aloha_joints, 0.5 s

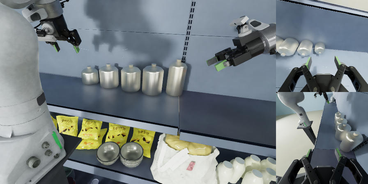R joints 89 -64 -87 -156 -9 146 -76, 355 -130 224, -16 84 -52, 99 12 -11, 87. L joints -27 -65 57 -169 68 130 146, 358 497 226, 40 7 -91, -18 98 0, 87. Camera -234 19 379, 87 20 -46, 24 -97 3
[-0.477, -1.134, 0.998, -2.943, 1.185, 2.264, 2.550, 1.00, 1.550, -1.110, -1.510, -2.726, -0.160, 2.540, -1.333, 1.00]

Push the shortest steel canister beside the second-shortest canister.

done
